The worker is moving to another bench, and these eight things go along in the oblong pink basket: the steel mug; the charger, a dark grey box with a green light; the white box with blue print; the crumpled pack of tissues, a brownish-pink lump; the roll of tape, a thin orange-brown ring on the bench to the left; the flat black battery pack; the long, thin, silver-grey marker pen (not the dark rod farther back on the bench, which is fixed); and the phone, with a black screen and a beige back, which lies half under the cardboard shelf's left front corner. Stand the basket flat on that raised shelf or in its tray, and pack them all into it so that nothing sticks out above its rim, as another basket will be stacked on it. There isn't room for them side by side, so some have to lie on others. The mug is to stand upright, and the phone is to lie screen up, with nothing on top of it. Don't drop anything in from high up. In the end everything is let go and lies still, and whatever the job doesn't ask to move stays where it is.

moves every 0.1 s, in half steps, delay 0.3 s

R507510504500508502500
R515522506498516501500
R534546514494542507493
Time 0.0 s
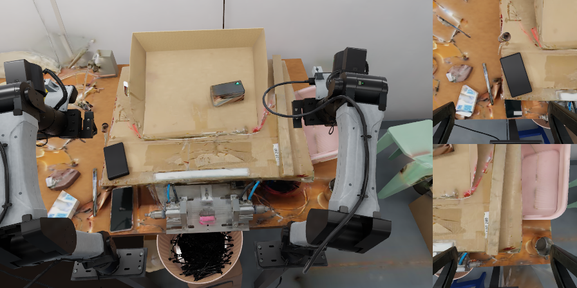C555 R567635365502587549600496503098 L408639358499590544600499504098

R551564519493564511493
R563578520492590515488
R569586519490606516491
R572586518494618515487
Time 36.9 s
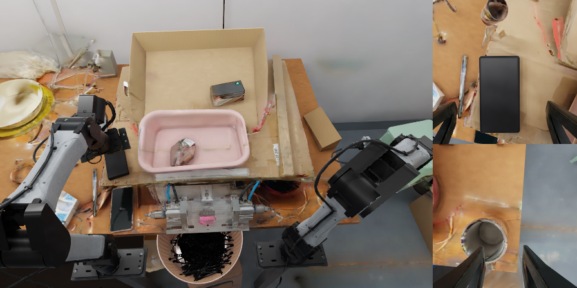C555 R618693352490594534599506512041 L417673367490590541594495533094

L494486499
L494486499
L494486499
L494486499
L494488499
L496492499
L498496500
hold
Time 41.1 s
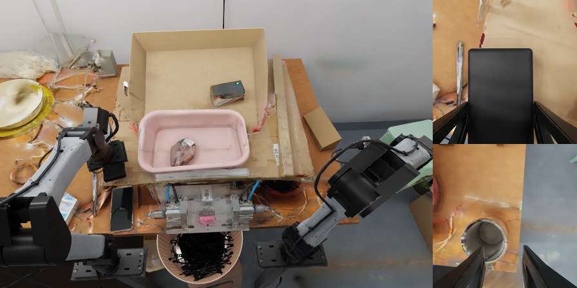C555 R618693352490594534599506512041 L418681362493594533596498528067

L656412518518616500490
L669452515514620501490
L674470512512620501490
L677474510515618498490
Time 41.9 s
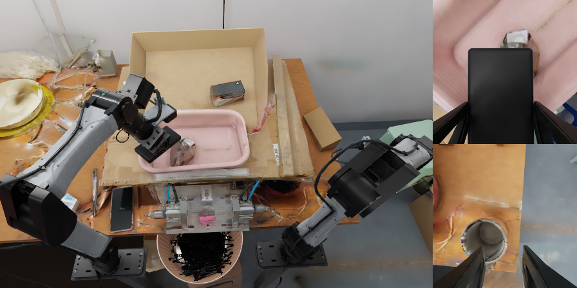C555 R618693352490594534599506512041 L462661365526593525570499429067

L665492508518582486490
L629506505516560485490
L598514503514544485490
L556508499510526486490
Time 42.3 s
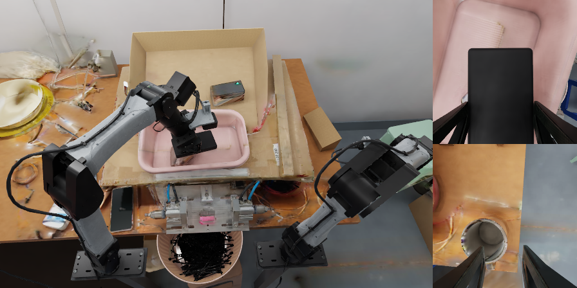C555 R618693352490594534599506512041 L489665367536592511527501404067

L533504498507516487490
L518496492504510491490
L515490489502506492490
L516480492502506492490
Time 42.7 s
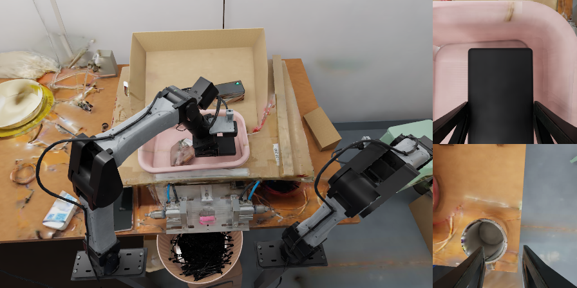C555 R618693352490594534599506512041 L502671368541591508507505400067

L516478492502504490490
L516478492502504490490
L516478492502504490490
L516478492502504490490
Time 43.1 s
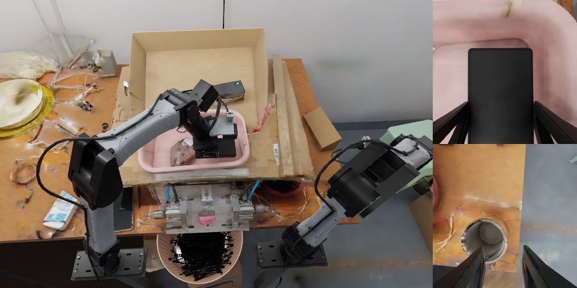C555 R618693352490594534599506512041 L502673368541591507505505400067

L516478492502504490490
L514478493502504492490
L512478493502504492490
L512478495502504492490
L512478495501504494490
L512478495501504494490
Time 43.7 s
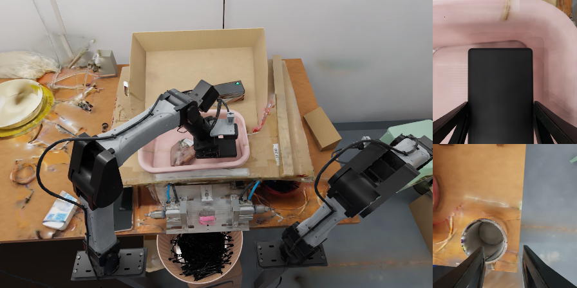C555 R618693352490594534599506512041 L503673368542590507505505400067

L512478495503504495490
L511478497504504493490
L511478497504504493490
L511478497504504493490
L511478497504502493490
L511478497504502493490
L509480496501502494490
L509480496501502494490
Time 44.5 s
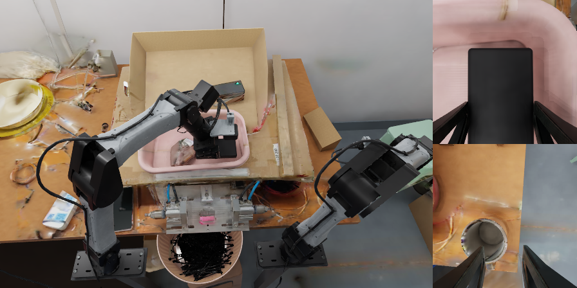C555 R618693352490594534599506512041 L503673368542590506504505400067

L509480496501502494490
L507480496503502495490
L507480496503502495490
L507480496
L512496501
L517514506503498495490
L515540506
L508562500
L503558497
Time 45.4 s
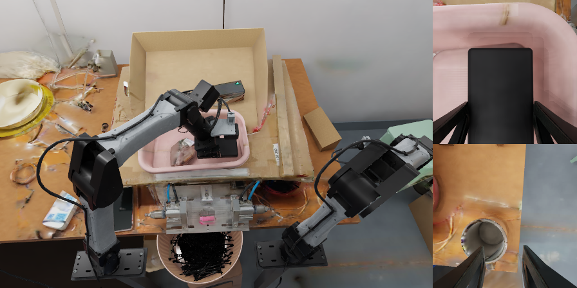C555 R618693352490594534599506512041 L504673368544589508504507400067

L503548497
L504526499
L504512499
L504506499496498499514
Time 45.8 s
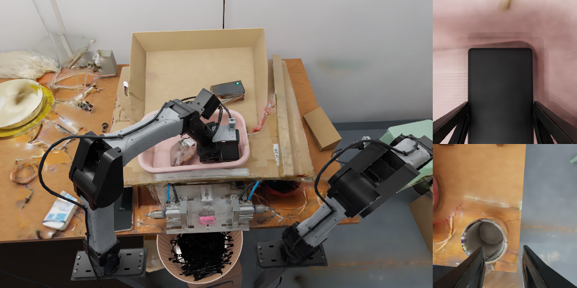C555 R618693352490594534599506512041 L505681369545589509504508400067

L504506499496498499510
L504506499498498500508
L502506499
L500508498
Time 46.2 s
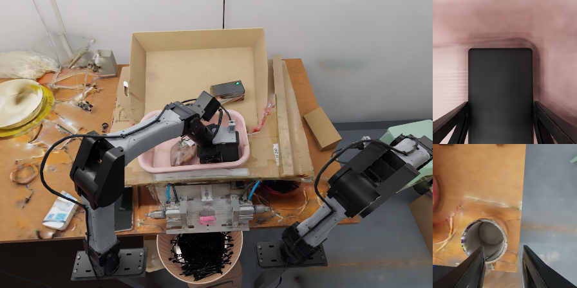C555 R618693352490594534599506512041 L506683369545589509504508400073

L501508496
L506496501
L511482507
L488450507497496503500
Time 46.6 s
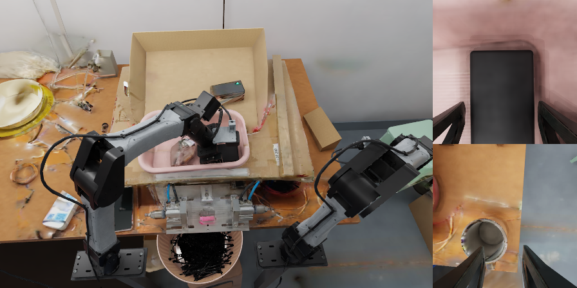C555 R618693352490594534599506512041 L506683369546589509504508400077

L465422508500494502500
L418416500501488502500
L377408499506482501500
L348408489510480500504
L339432475507480504500
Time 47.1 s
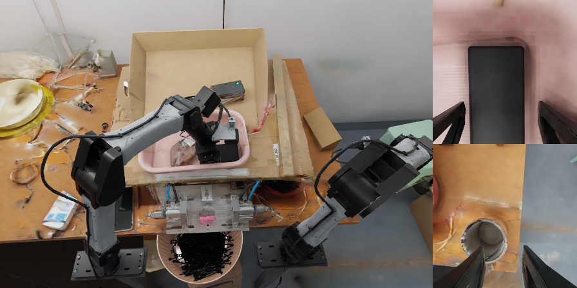C555 R618693352490594534599506512041 L502678367541591504505503400077

L338460464502480509505
L339476460499478512500
L338490454499474512500
L339498452499472512500
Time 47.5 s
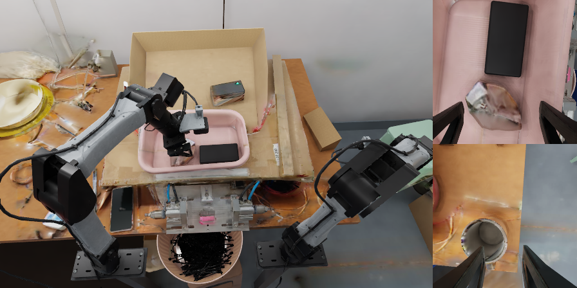C555 R618693352490594534599506512041 L478665365540591512517505402081

L339518450497466514505
L339536452495464513505
L341552451492458515506
L344560449490456514500
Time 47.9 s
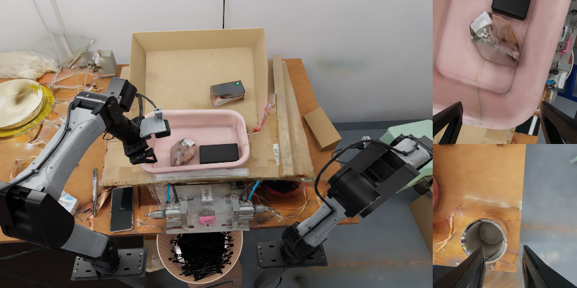C555 R618693352490594534599506512041 L451662358534593516534504406084

L348562448491452512500
L347564450491448510500
L348564448489446510505
L350566447488444507505
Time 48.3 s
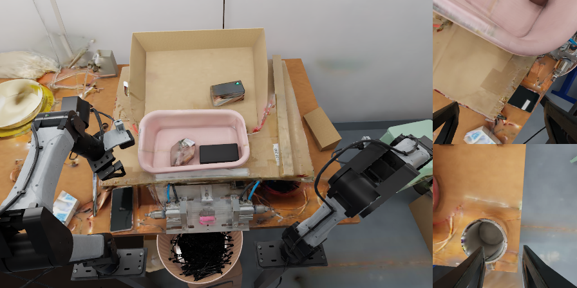C555 R618693352490594534599506512041 L425670351525595520558502419090

L353570445486446505500
L355578444484446500500
L365582444484452498500
L377586447484456498500
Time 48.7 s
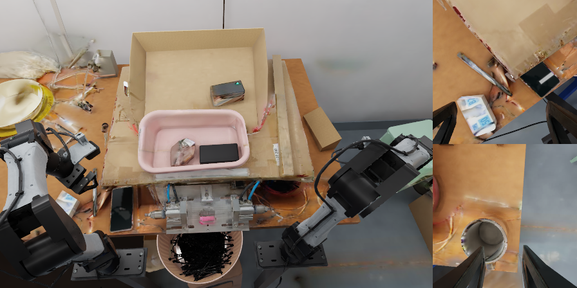C555 R618693352490594534599506512041 L399680344514596525583502444095

L411586453486468497500
L438584460489476495500
L470568470491488496500
L491552479491494496500
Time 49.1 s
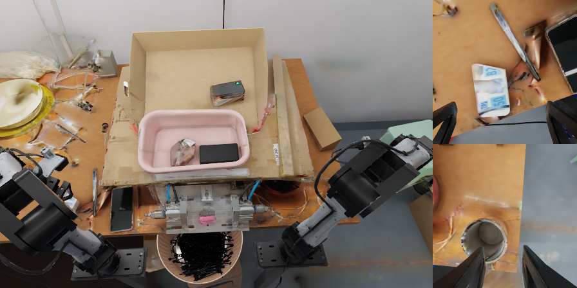C555 R618693352490594534599506512041 L375693338507597524595501470095

L502532482492498498500
L502520484492498498500
L502514484492498498500
L499512485492498498500
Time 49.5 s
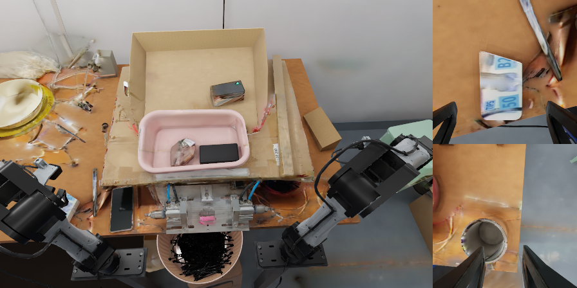C555 R618693352490594534599506512041 L369702336506597523597499476095

L499512485494498499500
L499512485494498499500
L499512485494498499500
L499512485492498498500
L499512485492498498500
L501510488494498499500
L501508488
L500508490
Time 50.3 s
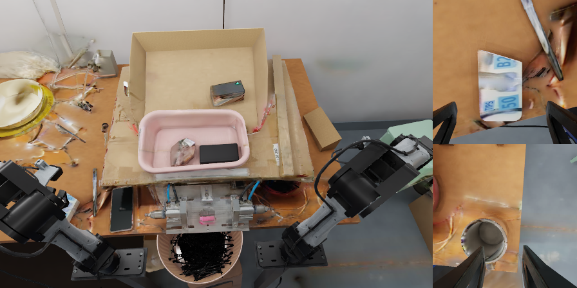C555 R618693352490594534599506512041 L369703336506597522597499476095

L500508490
L500508490
L500506490
L500506490
L500506490
L500506490
L500506490
L500506492
L499504496
L499502498
hold
